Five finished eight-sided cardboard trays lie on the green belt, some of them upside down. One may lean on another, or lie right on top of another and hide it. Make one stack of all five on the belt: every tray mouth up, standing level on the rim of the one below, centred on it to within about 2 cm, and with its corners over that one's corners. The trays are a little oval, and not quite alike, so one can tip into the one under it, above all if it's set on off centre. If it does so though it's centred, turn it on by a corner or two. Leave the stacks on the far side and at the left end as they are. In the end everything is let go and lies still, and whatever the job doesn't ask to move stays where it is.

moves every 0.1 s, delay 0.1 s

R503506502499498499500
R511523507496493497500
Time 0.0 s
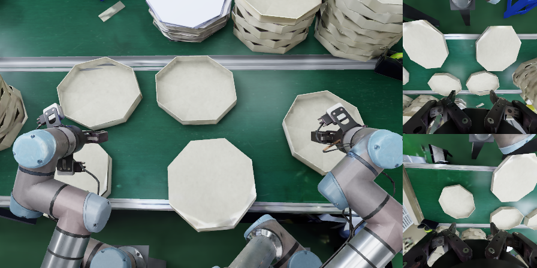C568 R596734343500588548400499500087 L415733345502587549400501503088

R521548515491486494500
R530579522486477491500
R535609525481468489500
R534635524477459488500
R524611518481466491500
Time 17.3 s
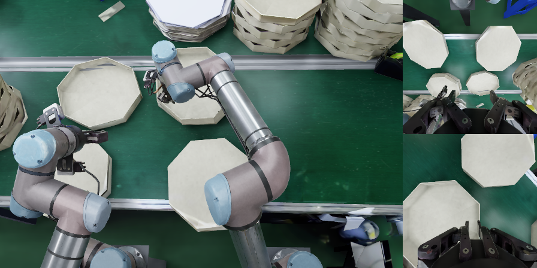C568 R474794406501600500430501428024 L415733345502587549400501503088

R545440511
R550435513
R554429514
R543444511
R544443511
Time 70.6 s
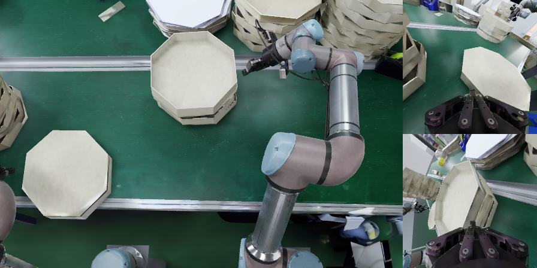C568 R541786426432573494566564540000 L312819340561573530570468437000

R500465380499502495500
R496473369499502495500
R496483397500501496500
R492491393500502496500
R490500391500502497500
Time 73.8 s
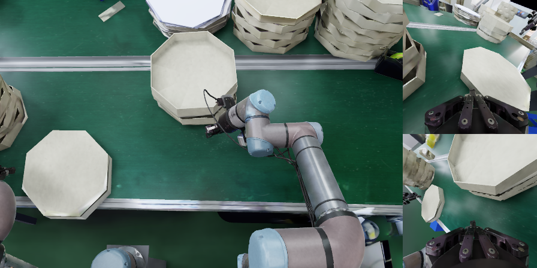C568 R502794366446584499579551534000 L312819340561573530570467437000

R364535503502503504500
R389528498502503504500
R380530487501503505500
R375532474501503507500
R401525476500502506500
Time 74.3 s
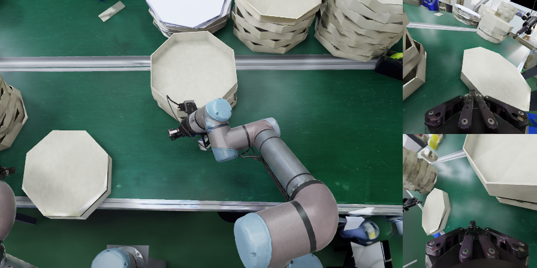C568 R467803366443582503578553532000 L312819340561573530570467437000

R393527465500502507500
R392528455499501508500
R388529446498501509500
R413523455498501507500
R419522451497501507500
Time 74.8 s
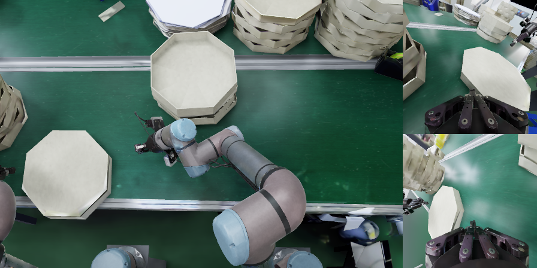C568 R435811355437578503575559530000 L312819340561573530570467437000

R429520452497501507500
R438518454497500506500
R451515462498500505500
R467510474499500504500
R480506484
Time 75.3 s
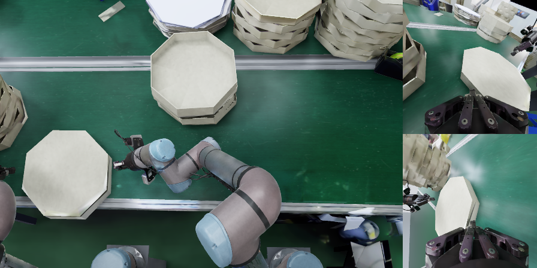C568 R415817340432574502571564528000 L312819340561573530570467437000

R489503492
R494502496
R497501498
R498501499
hold
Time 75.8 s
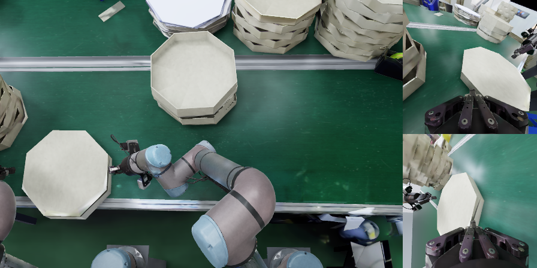C568 R411818337431572502570566528000 L312819340561573530570467437000

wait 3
R499504501 L502504500
R497508501 L503507500
R496512501 L504511500
R495513501 L506513500
R494513501 L506514500
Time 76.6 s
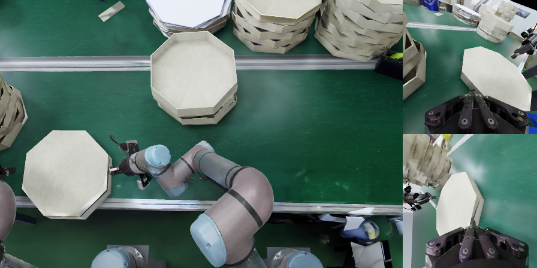C568 R410820337431572501570566528000 L312820340561573531570468437000

R494513501 L506513500
R495512501 L506512500
R495511501 L506511501
R496510500 L506510501
R496509500 L505509501
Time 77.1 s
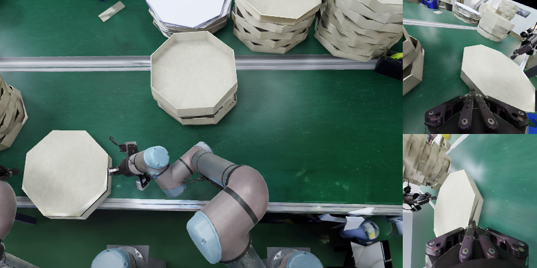C568 R409823338431572501570566528000 L313823340561573531570468437000

R497508500 L505509500
R497507500 L504508500
R497506500 L504507500
R497505500 L504507500
R497505500 L504506500
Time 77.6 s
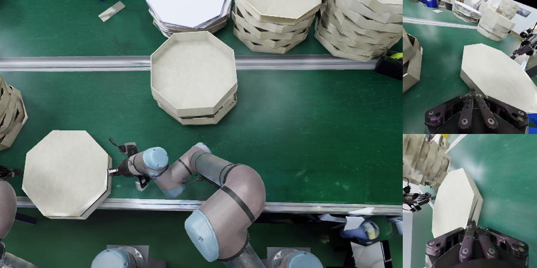C568 R408826338431572501570566528000 L314825340561573531570468437000

R498504500 L503506500
R498503500 L504504500
R497502500 L504503500
R497501500 L505502500
R496500500 L505502500
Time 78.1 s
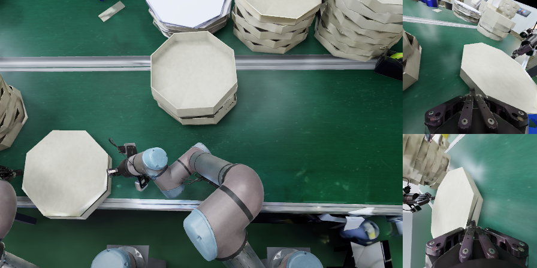C568 R407827338431572501570566528000 L315827340561573530570468437000

R496500500 L506501500
R496500500 L506500500
R496500500 L506499501
R496500500 L506499501
R496500500 L505499501
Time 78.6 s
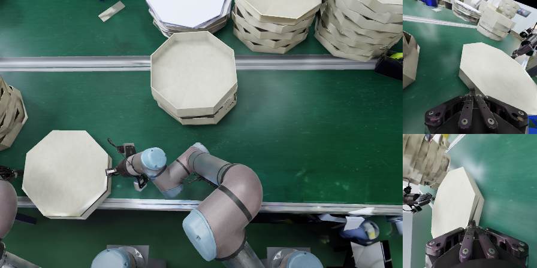C568 R406827338431572502570566528000 L316827340561573530570468437000

R497501500 L505499500
R498501500 L504499500
L503499500
L502499500
L502499500
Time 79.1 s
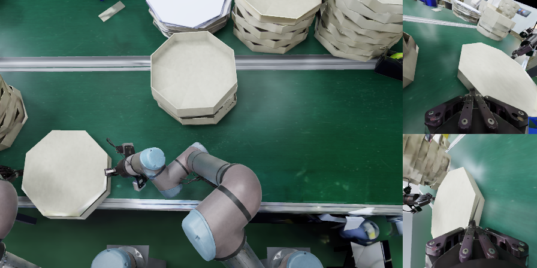C568 R405827338431572502570566528000 L317827340561573530570468437000

L502500500
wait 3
R499483500 L502482501
R498465500 L503465501
R510450499 L515450500500503499500
R522438499 L526441500500507499500
R533435498 L537438500500510499500
R541434496 L545437499500513499500
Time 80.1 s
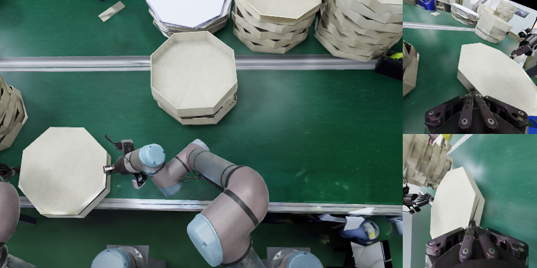C568 R407818338432573502570565527000 L319817340562573529569468435000

R545434496 L548437499500514500500
R547434495 L550437498500515500500
R548434495 L551437498500515500500
R548434495 L552437498499515499500
R549434495 L552436498499515499500
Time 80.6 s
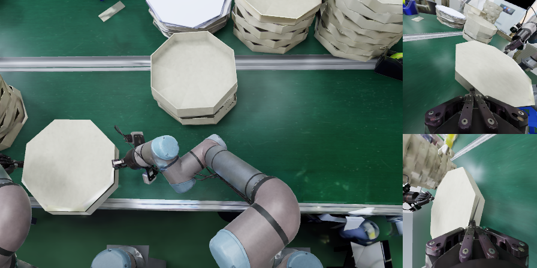C568 R421799338432573502570565528000 L333798341565573521559468426000

R549435495 L552436498499515499500
R549435495 L552436498500515499500
R548435495 L552436498500515500500
R548435495 L551436498500514500500
R548435495 L551436498500514500500
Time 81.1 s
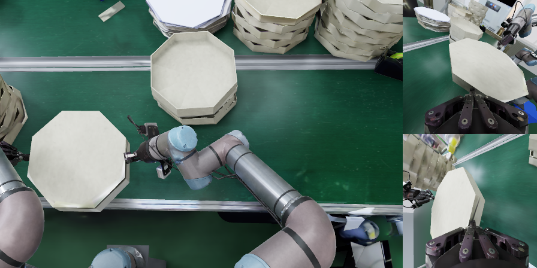C568 R436779338432573502570565528000 L348779341568573510547468418000

R548435495 L551436498500514500500
R548435495 L551436498500515499500
R537450496 L539451499500511499500
R525465497 L528466499500508500500
R514479497 L517481499500505500500
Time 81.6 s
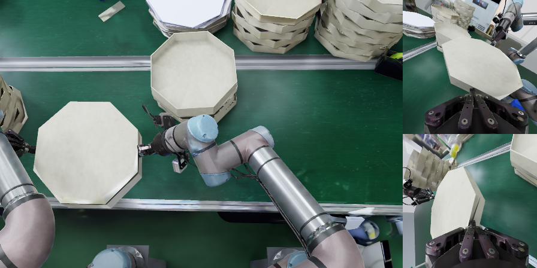C568 R450761338432573501570566528000 L362761341569573501535468412000

R506488498 L509490499
R502493498 L505495500
R500495499 L503497500
R499496499 L502498500
R499497499 L502498500
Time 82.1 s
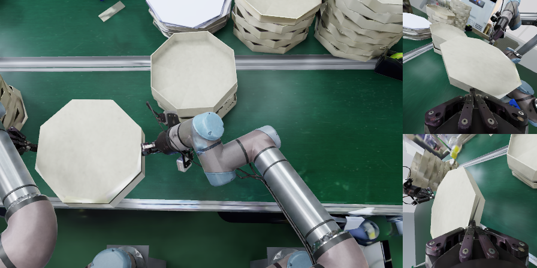C568 R452758337432573501570566528000 L364758341568573498532468411000

R499497499 L502498500
R499497499 L502499500
R499497499 L502499500
R499497499484517501500 L502499500483483500500
R499497499467534502500 L502499500467465501500
R499497499452550503500 L502499500452449502500
R499498499442561503500 L502499500442439503500
R499498499437567504500 L502499500437433503500
R499498499434570504500 L502499500434430503500
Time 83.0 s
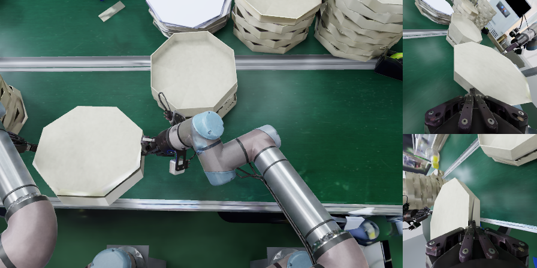C568 R452758337432573501571567478000 L364757341568573498560443443000

R499498499432572504500 L502499500431427503500
R499498499430574504500 L502499500429425503500
R499498499428577504500 L502499500427422503500
R499498499425579504500 L502500500424420503500
R499498499423581504500 L502500500422417503500
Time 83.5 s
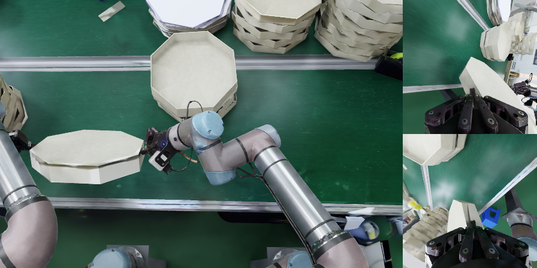C568 R452758337431573501531531410000 L365757341569573498570434528000

R499498499421584505500 L502500499419415504500
R499498499419586505500 L502500499417412504500
R498498499417588505500 L502500499415410504500
R498498499415591505500 L503499499412407504500
R498498498412593506500 L503499499410405504500
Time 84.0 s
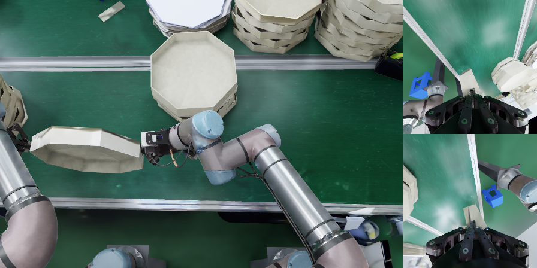C568 R453758338432573502468472409000 L364757341569573499529474592000

R498498498410595506500 L503499500408402504500
R498498499408598506500 L503500500405400504500
R498499499405600506500 L502500500403398504500
R499499498403603506500 L503499500401395504500
R499499498400605506500 L502499500398393504500
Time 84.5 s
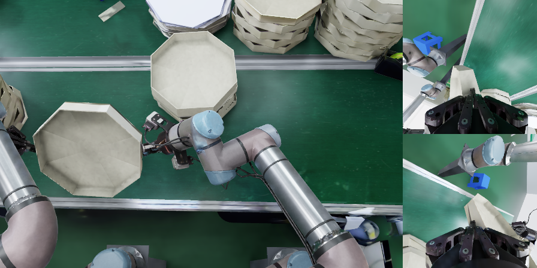C568 R452758338432573502429434476000 L365757341569573499466533588000

R499499498398608506500 L502499500396390505500
R503500503412593505500 L506500504410405504500
R507501507426578504500 L509501508424420503500
R511501512440563504500 L513502512438435503500
R515502516454548503500 L517503515452449502500
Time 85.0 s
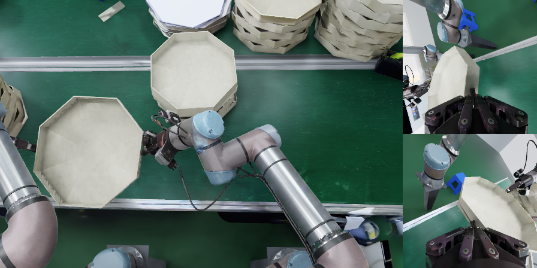C568 R453758338432573502442445560000 L365757341569573500429567519000

R517503518468532502500 L520503518466464501500
R517502518482518501500 L521504518479477500500
R517501518491508501500 L521503518489488500500
R514501515496504501500 L518502515494494499500
R514501515 L518502515497497499500
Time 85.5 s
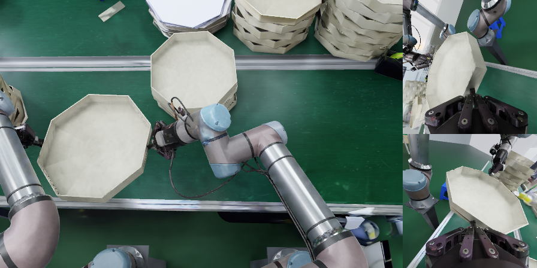C568 R458759343432573501469470590000 L369758346568573500430565470000

R513501515 L518502515
R514501516 L518502516
R514501517500499501500 L518502516
R514501517 L519502517
R514501517 L519502517
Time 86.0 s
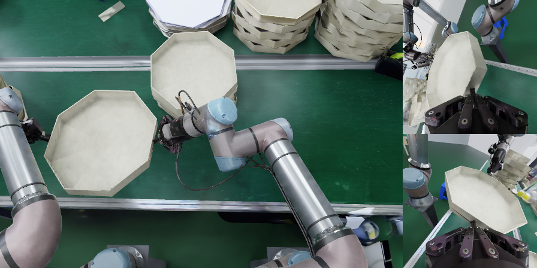C568 R462759349432573501470471591000 L374759351568573500431565467000

R514501518 L519503517
R512501514 L516502514500499500500
R512501514 L516503514
R512501515500499501500 L517503514
R513501516 L518502515
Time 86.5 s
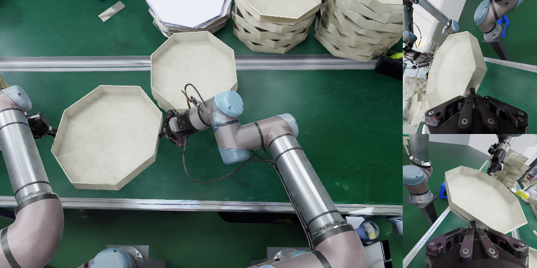C568 R467760354432573501469471591000 L378760356568573500431564467000

R514501517 L518502516
R514501517500498500500 L519502517
R514501517 L519502517
R514501518 L519503517500499499500
R511500514 L516503514
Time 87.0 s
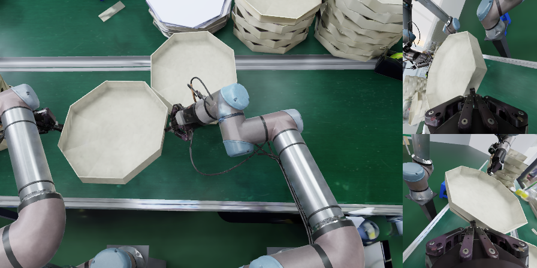C568 R471761359432573500468471590000 L383760361568573501431564467000

R511500514 L516503514
R511501515 L517503515
R512501516 L518503516
R513501517 L519503517
R514501517 L519503517
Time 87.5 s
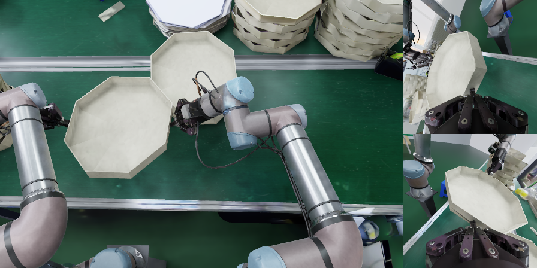C568 R475762364432573500468471590000 L387761365568573502431564466000

R514501517 L519503517
R514501517500499501500 L519503517499499499500
R511501514 L517503514
R511501514 L517503514
R511501515 L517503514
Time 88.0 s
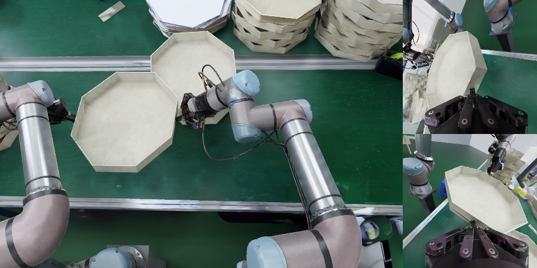C568 R480763370432573499468471590000 L391762370568573502431564466000

R512501516 L518503515
R513501517500499501500 L519503516
R514501517 L519504517
R514501518 L519504517
R514501518 L520503518500499499500
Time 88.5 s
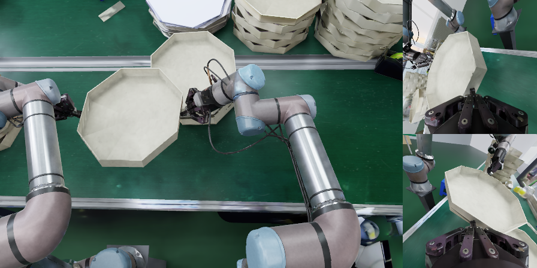C568 R484763375432573499467471590000 L395763375568573502432564465000

R511500515 L517502515
R511501514500499501500 L517502515
R511501514 L517503515
R512501515 L518503515
R513501517 L519503516
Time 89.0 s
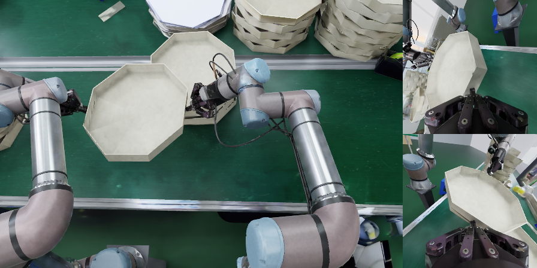C568 R488764380432573498467471590000 L399763379568573503432564465000

R513501518500498501500 L519503517
R513501518 L519503517
R513501518 L519502518
R511501514 L517502515
R511501514 L517502515500499499500
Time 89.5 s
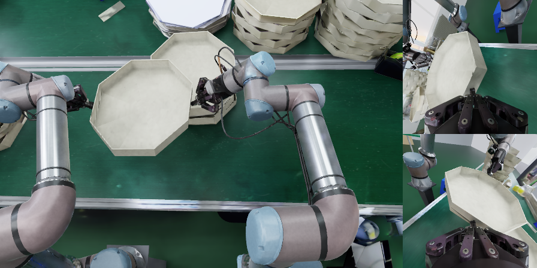C568 R493765386432573498466471589000 L404765384568573503432564465000

R511501515 L517502515
R512501516 L518502516
R513501517 L519502517
R513501517 L520502517
R513501518 L520502518
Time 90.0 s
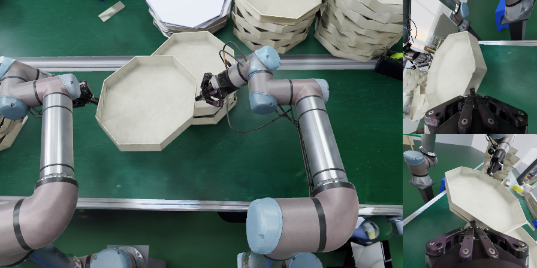C568 R497766390432573497465471589000 L408765389568573503433564464000

R513502518500499501500 L520502518
R511501514 L517501515
R511501514 L517501515
R511501514 L518501515500499499500
R512501516 L518502516
